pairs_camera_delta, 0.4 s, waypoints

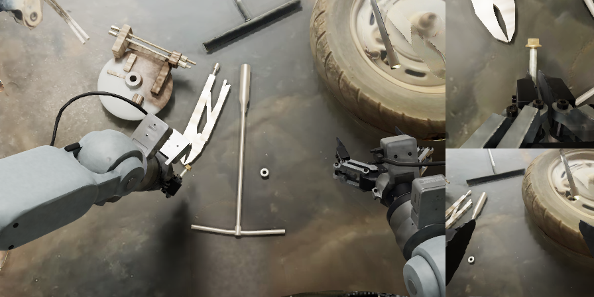R 227 -24 1009, -16 -60 78, 98 -17 8, 92. L -85 57 1212, 26 13 96, 76 58 -29, 7. Camera 1234, 0 -28 -96

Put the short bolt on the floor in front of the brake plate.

L: position x=-56 y=-10 z=+18 rotation rx=-0.1 ry=+1.2 rz=+6.8 grip=-7
